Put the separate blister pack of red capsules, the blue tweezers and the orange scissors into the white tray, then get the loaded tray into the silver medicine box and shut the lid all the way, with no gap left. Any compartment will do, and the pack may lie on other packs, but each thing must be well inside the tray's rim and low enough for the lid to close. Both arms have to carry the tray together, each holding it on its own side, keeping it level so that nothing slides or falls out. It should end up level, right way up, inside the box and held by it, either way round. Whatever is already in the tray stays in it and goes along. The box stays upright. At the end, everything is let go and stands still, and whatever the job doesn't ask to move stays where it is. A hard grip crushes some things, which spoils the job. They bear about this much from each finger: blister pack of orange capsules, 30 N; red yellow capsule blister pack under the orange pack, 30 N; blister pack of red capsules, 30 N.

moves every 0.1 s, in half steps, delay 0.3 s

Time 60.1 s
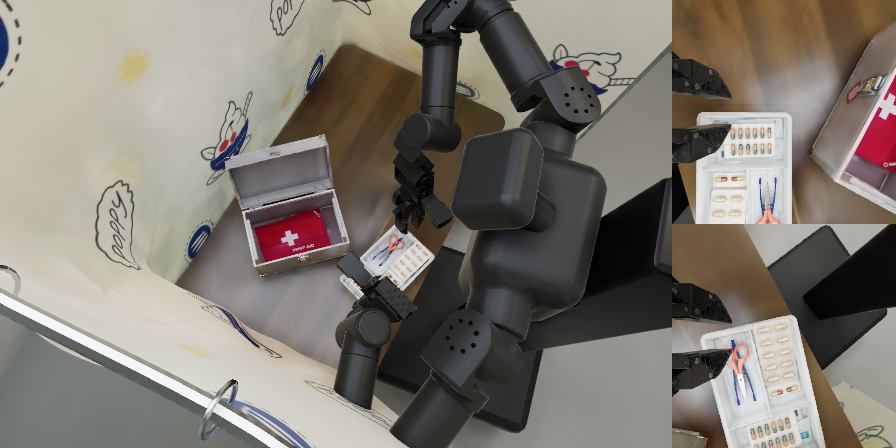C571 R550799349510597478415497448030e567689430 L519798299484597516572500569031e509716211

R504502506504484499500 L510508495e495496502
R506502507503482499500e495494496 L510508495
R504504508502482501500e496496499 L510508495
R504504506502488501500 L510506497
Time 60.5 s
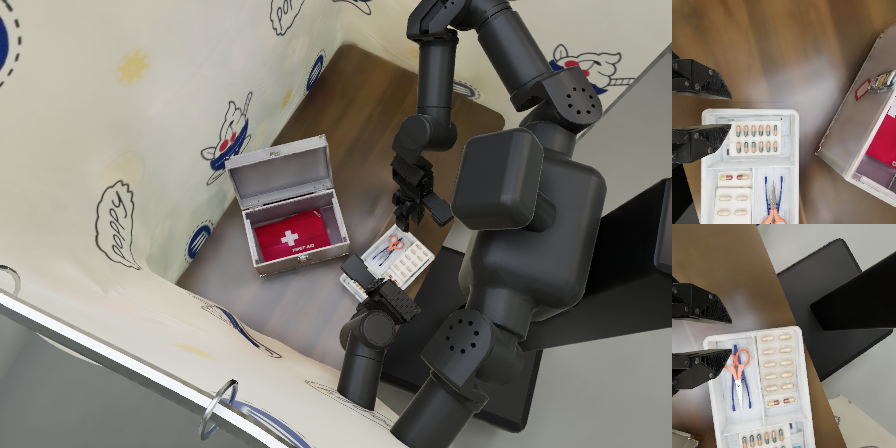C571 R551799350512598482421499439030e564686429 L522799298485597516572500569031e510716211

R502502505 L507504498
L504502499
L504502499
hold
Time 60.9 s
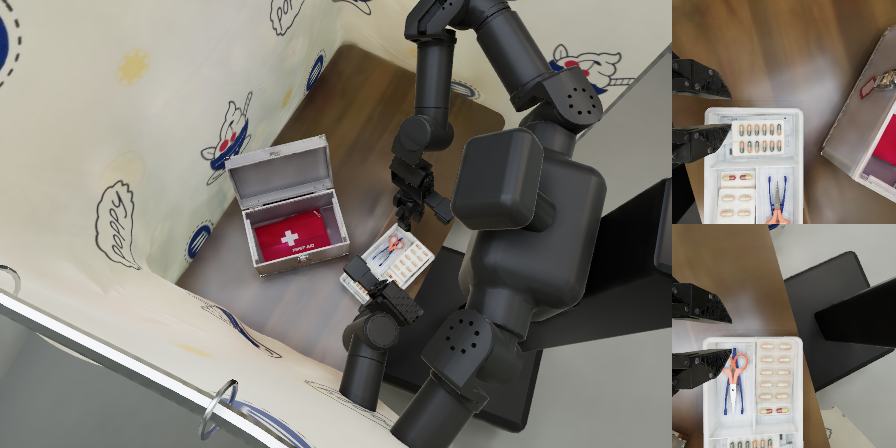C571 R552799351514598484428499431030e563685428 L523800298484597516572500569031e510716210

hold
hold
hold
R503528497 L492526504
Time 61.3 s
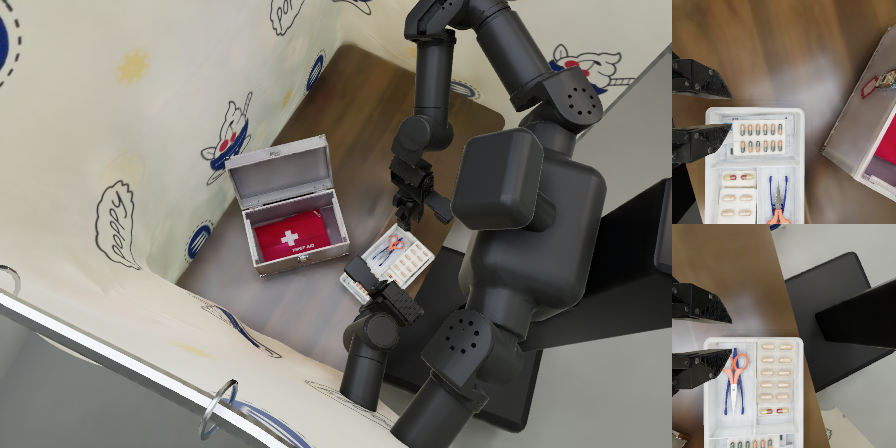C571 R552799351514598485428499431030e563686428 L523801298485598516572500569031e510716211

R507552492 L483552505
R511542493 L489542500
R511532493 L496532501
R505534493 L496534505
R508530495 L497530503
R508520496 L499518502
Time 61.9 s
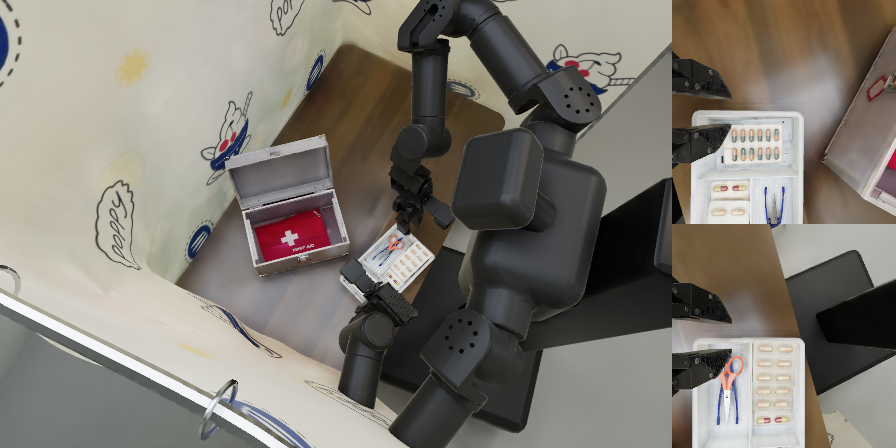C571 R552806350514598485428499431030e560690426 L521808298484597516572500569031e510718212

R503510497 L501508503
R503506499 L501506503
R501504498500502500470 L501504503499500497469
R501502498500502500470 L500502500499500497469
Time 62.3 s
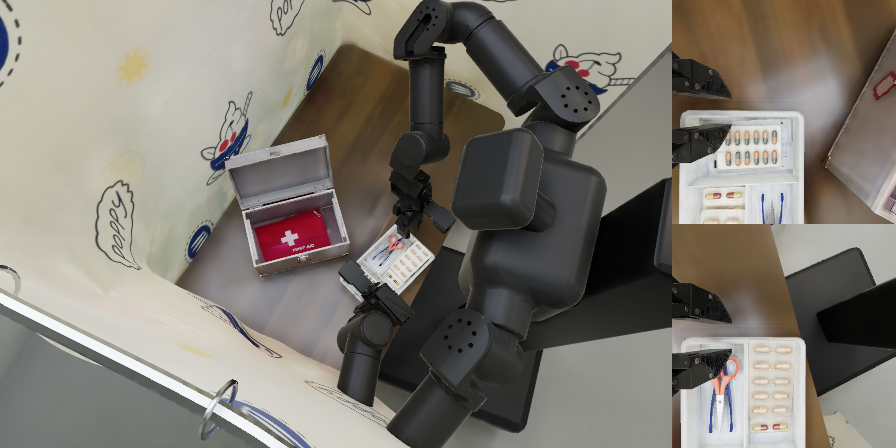C571 R553811349514598485428500431030e558693425 L520812299485598516572500569031e510720213

R501500498498500499479 L497498501500500500479
R503500499498500499493 L496498501501500503493
R503500499500500500493 L495498502501500503493
R503500499500500500493 L496498501500500500493
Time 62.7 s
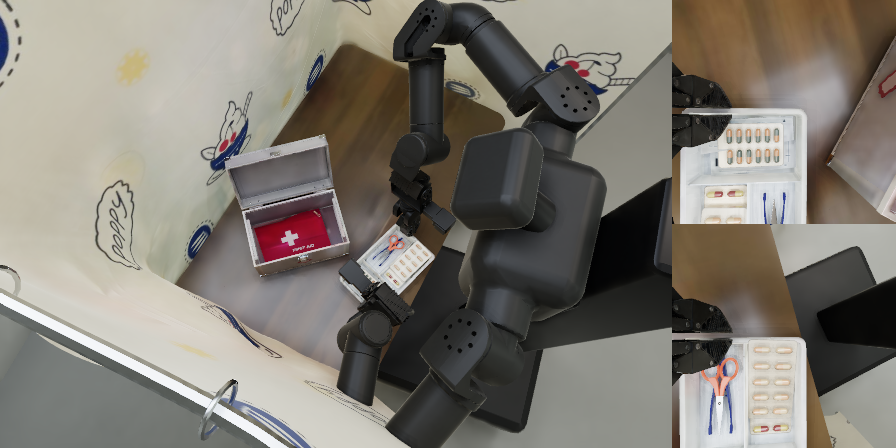C571 R553812349514598485428499431008e558694424 L521813299486598515572499569009e509721214

R501492498 L498492499
R501484498 L496484501
R500464500 L496464501
R500450500 L496450501
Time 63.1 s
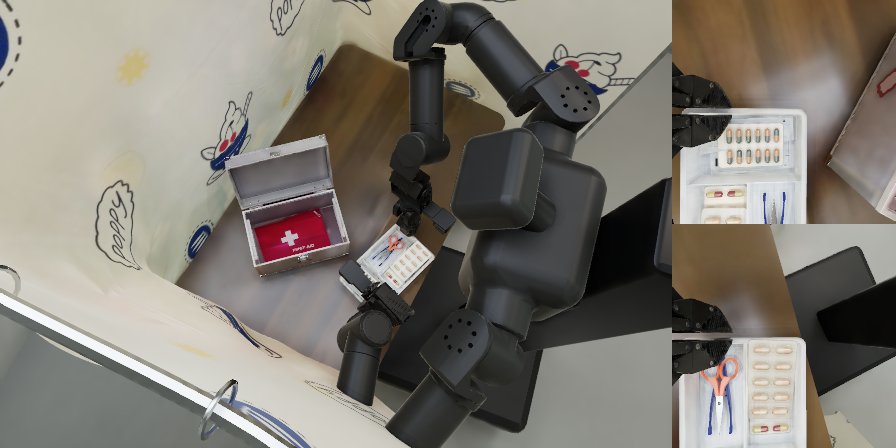C571 R553812349514598485428499431008e558693425 L521813299486598515572499569009e509720214

R497466501 L493466502
R497488501e510500508 L493486502
Re507506505 L496496501
hold
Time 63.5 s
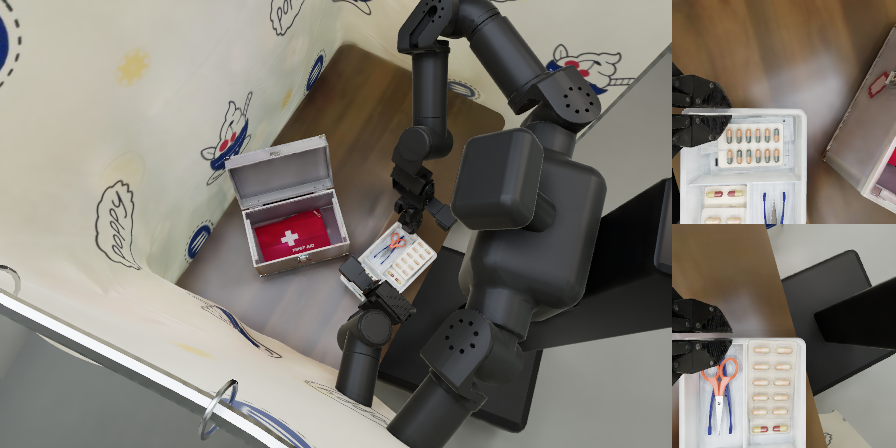C571 R553805349514598485428499431008e560690426 L521806299486598515572499569009e509718213

hold
hold
R494478487 L486478491
R487458478500502500493 L477458481499502502493
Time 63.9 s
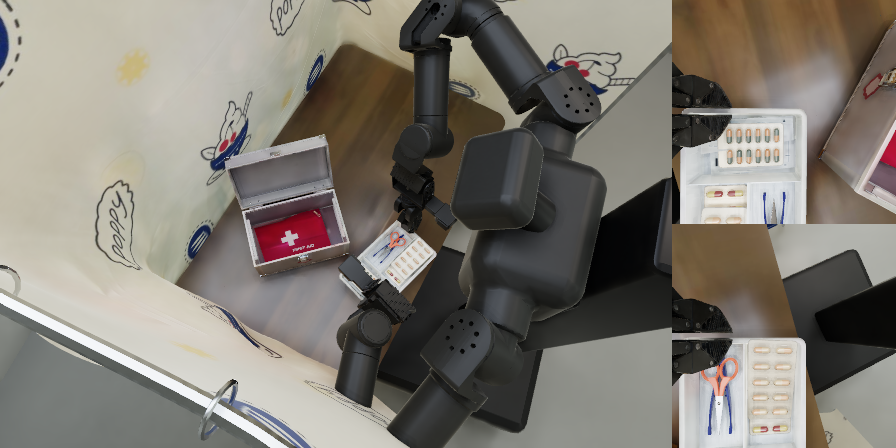C571 R553804349514598485428499431008e561690427 L521805299486598516572499569009e509717212

R472434466499504502493 L461432473
R466418458499504502493 L453418466501504503493
R455414460499506502493 L441412470501506504493
R452414463499506502493 L433412473501506504493
R442428477501510504493 L419426496501510504493
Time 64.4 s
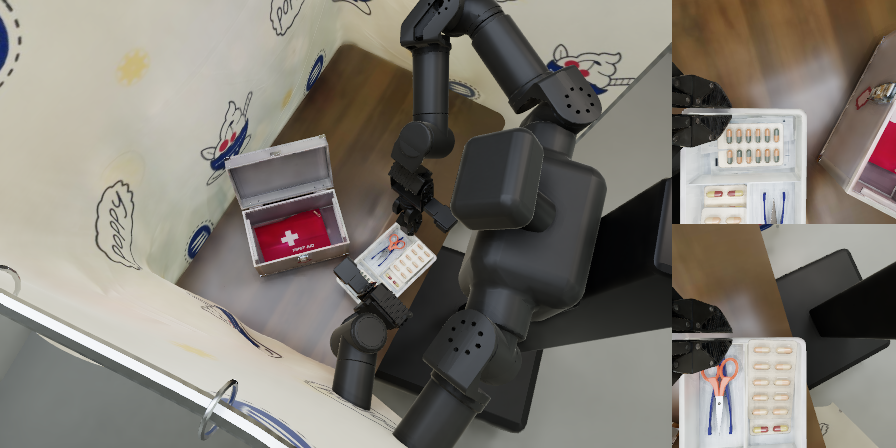C571 R551795344514598484426500433008e560687426 L517796294487598515574499568009e510710208

R435440491501514504493e500492500 L406440512500514506493
R442464507501516503493e508500507 L410464531501514504493
R450482514499516502492 L422482538501512503493
R460492517500512500493 L435492538499512502493
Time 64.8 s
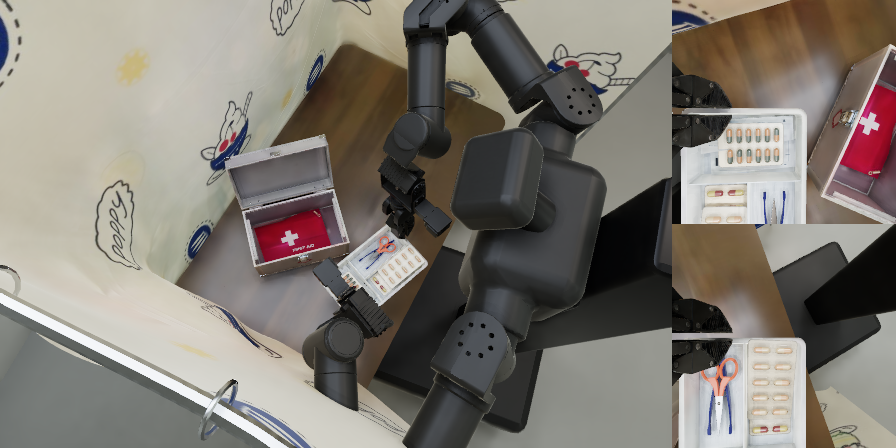C571 R541780338513598483422499437008e558683424 L505780291488598516578499562009e511701205

R461496520500512500493 L436496541499512502493
R462498522500512500493 L437500545501512503493
R464500523500512500493 L441500545501510503493
R464502523500512500493 L441500545500510500493
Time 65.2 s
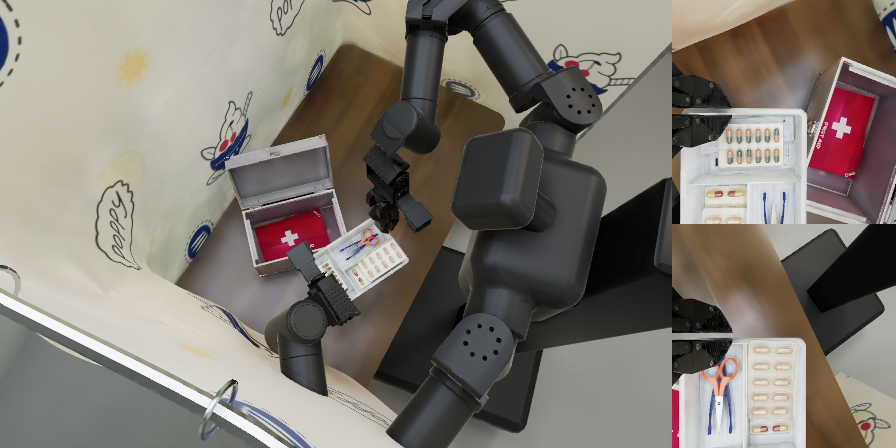C571 R532776341510598482416499445008e559683425 L491776297489598517584500554009e503701213

R462502522500514500493 L440502546500512500493
R465502521498514499493 L441502545499512502493
R464502523498512499493e508516507 L443502545499512502493
R461502524500512500493 L440502548499512502493
